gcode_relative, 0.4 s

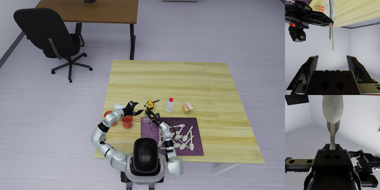R 370 25 197, 61 75 24, -78 63 0, 9. L 346 72 282, 58 -75 -31, 79 61 -1, 57. Camera -184 20 1184, 57 4 -82, 9 -100 1

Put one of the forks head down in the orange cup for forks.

T1 G91 G1 X0.0 Y0.0 Z0.0 A0.0 B0.0 C0.0 S0.0
T2 G91 G1 X29.2 Y-40.4 Z-24.3 A-0.4 B-0.1 C-0.2 S55.9
